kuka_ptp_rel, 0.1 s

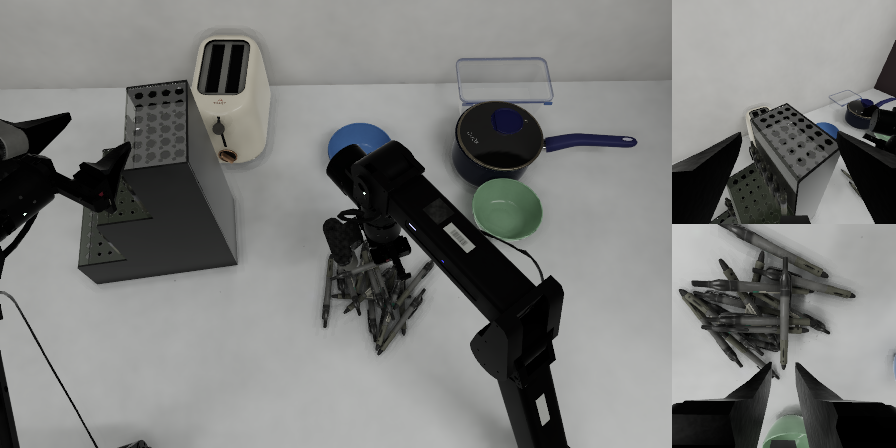R joints 36 125 125 -89 7 -71, 353 -73 100, 2 -9 -100, 95 31 -1, 22. L joints 18 72 90 -37 44 14, 363 287 406, 85 -45 -26, -47 -88 0, 88. Camera 0 0 902, 44 1 -90, 0 -100 -1

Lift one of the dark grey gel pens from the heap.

R: PTP_REL {A1 -0.04, A2 0.00, A3 0.05, A4 0.01, A5 0.00, A6 -0.03}
R: GRIP(22.3)
